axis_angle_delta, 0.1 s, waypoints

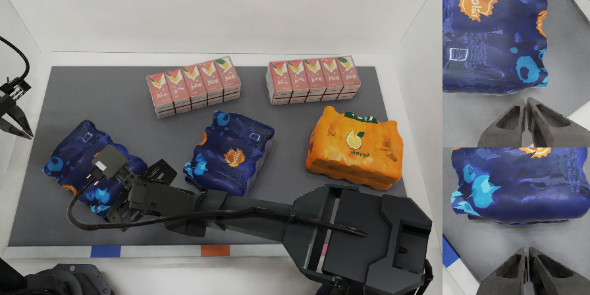R 221 173 144, 30 40 -87, 79 -61 -1, 0. L 340 414 188, -29 -40 -87, -81 59 0, 0. Camera 5 -2 852, 42 -1 -91, 0 -100 1

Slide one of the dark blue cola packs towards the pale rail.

right position: -2.4 2.8 -5.5; rotation: -0.07 -0.30 0.95 0.8
left position: -0.1 -0.1 -8.2; rotation: -0.58 0.57 -0.58 0.7
